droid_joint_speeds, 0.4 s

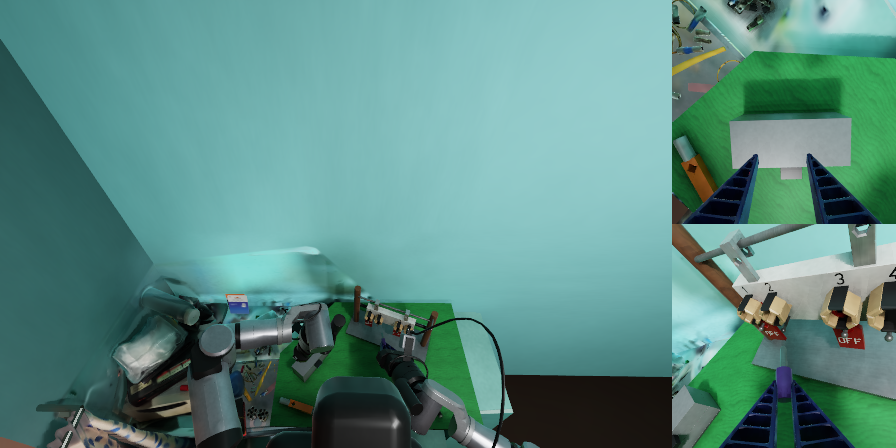R joints -16 -54 34 -140 -3 59 -9, 423 -135 197, 85 26 -46, 5 -91 -42, 13. L joints -95 49 -80 -102 80 89 -39, 398 129 184, 19 24 -95, 78 -62 0, 43. Camera -65 0 1267, 71 3 -71, 2 -100 -2

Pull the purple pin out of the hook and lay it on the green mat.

[0.23, -0.27, 0.05, 0.04, 0.06, -0.21, -0.20, 1.00, -0.05, -0.32, -0.13, -0.02, -0.14, 0.09, -0.39, 0.59]
